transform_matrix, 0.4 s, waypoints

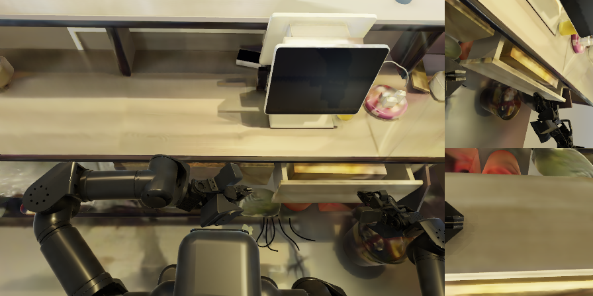R 401 -565 -75, 72 19 -67, 68 -1 73, 0. L 334 -100 112, 28 -77 -57, -94 -34 0, 0. Camera -2 2 958, 51 -3 -86, -1 -100 2
right matrix: -0.133 0.682 0.719 0.401 0.982 -0.008 0.189 -0.565 0.134 0.731 -0.669 -0.075; gripper: 0.000
left matrix: 0.199 -0.939 0.281 0.334 -0.539 -0.344 -0.769 -0.100 0.819 0.002 -0.574 0.112; gripper: 0.000

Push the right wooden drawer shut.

right matrix: -0.142 0.678 0.721 0.460 0.981 -0.001 0.194 -0.553 0.132 0.735 -0.665 -0.072
left matrix: 0.198 -0.939 0.282 0.334 -0.538 -0.345 -0.769 -0.100 0.819 0.001 -0.574 0.112
